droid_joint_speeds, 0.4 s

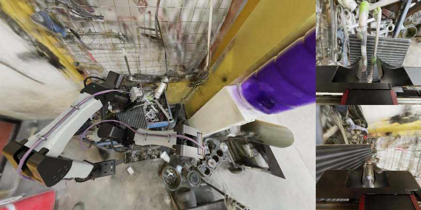R joints 72 119 84 10 29 -65, 279 194 166, 70 61 -37, 42 7 91, 18. L joints -31 101 90 -55 24 42, 314 68 172, 11 -54 -84, -98 -21 0, 44. Camera 50 -6 731, 40 -15 -90, -17 -98 8

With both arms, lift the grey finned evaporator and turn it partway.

[0.00, 0.04, -0.04, 0.09, 0.01, -0.01, 1.00, 0.01, 0.00, -0.07, 0.07, 0.00, 0.01, 1.00]
